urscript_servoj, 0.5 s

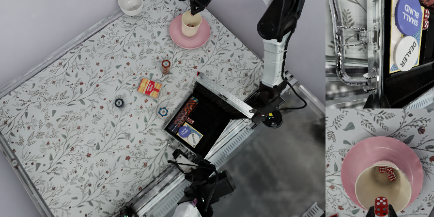R joints -2 127 123 -78 -9 -19, 461 -397 139, 16 15 -98, 30 -95 -10, 14. L joints -99 108 62 -19 -25 -111, 1 -18 35, 36 -46 -81, 17 -82 54, 11. Camera 115 71 759, 17 -15 -97, -64 -76 0
servoj([-0.0412, 2.2155, 2.1417, -1.3616, -0.1637, -0.3340]) # right
rq_move(217) # right
servoj([-1.7317, 1.8779, 1.0876, -0.3381, -0.4327, -1.9309]) # left
rq_move(225) # left

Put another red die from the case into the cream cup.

servoj([-0.0210, 2.2418, 1.9932, -1.1919, -0.1569, -0.3093]) # right
rq_move(234) # right
servoj([-1.7300, 1.8905, 1.0823, -0.3142, -0.4363, -1.9282]) # left
rq_move(255) # left
